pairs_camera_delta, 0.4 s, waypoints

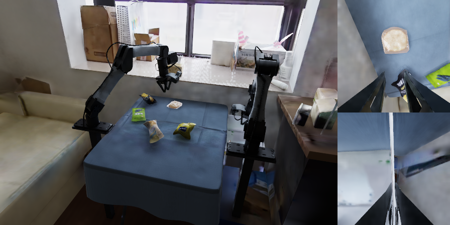R 439 59 1358, -22 75 63, 25 -58 78, 5. L -16 -145 1408, 13 90 41, -50 42 -76, 41. Camera 671, 0 -87 -50

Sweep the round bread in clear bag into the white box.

R: position x=+0 y=+1 z=+0 rotation rx=+0.7 ry=-0.2 rz=-0.1 grip=-5 | L: position x=-1 y=+24 z=+12 rotation rx=-0.3 ry=-0.1 rz=+0.4 grip=-1
